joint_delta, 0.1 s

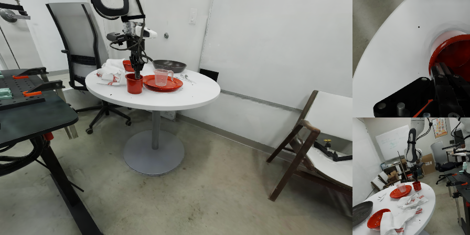R joints -9 28 -8 -131 12 160 -11, 496 -169 93, 2 0 -100, 27 96 0, 0. Camera 87 -716 287, 70 49 -52, 63 -77 11

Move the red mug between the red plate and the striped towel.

R511474491492491481509501
